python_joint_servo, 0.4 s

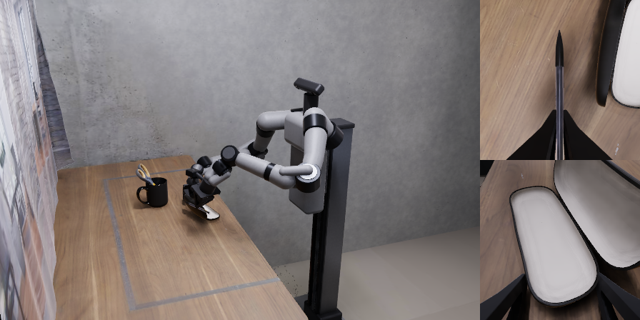R joints 6 46 0 -114 16 7 -74, 480 -134 18, 11 89 -45, 99 -12 2, 60. L joints -42 40 -41 -118 19 67 -39, 535 51 106, 27 -40 -88, -91 -41 -10, 6. Torso joints 640. Base. Camera 968 1519 845, -36 -87 -34, -92 38 0
right.servo_j([0.104, 0.809, -0.002, -1.990, 0.271, 0.115, -1.285])
right.gripper.move(0.060)
left.servo_j([-0.735, 0.700, -0.713, -2.065, 0.328, 1.170, -0.675])
left.gripper.move(0.006)
torso.move(0.640)
base.move(0.000, 0.000, 0.000)

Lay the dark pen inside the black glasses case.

right.gripper.move(0.020)
left.servo_j([-0.737, 0.624, -0.839, -2.258, 0.332, 1.290, -0.551])
left.gripper.move(0.000)
base.move(0.000, 0.000, -0.001)
